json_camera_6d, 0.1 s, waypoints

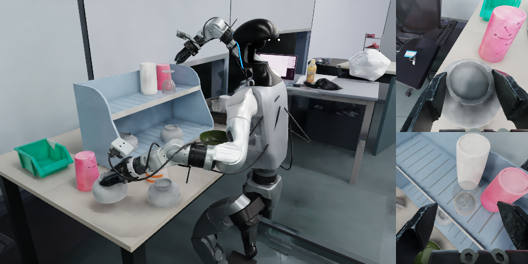R -88 -300 1234, -76 64 15, -13 -37 92, 76. L -256 129 836, -87 33 36, 23 -37 90, 55. Camera 528, 0 -93 -37
{"right": {"position": [-0.088, -0.300, 1.234], "rotation": [-0.640, -0.676, -0.365, -0.130, -0.372, 0.919], "gripper": 0.076}, "left": {"position": [-0.256, 0.129, 0.836], "rotation": [-0.430, -0.870, -0.242, 0.232, -0.365, 0.902], "gripper": 0.055}}

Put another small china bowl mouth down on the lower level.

{"right": {"position": [-0.088, -0.301, 1.233], "rotation": [-0.638, -0.676, -0.368, -0.133, -0.374, 0.918], "gripper": 0.076}, "left": {"position": [-0.257, 0.127, 0.836], "rotation": [-0.418, -0.873, -0.251, 0.228, -0.368, 0.901], "gripper": 0.038}}
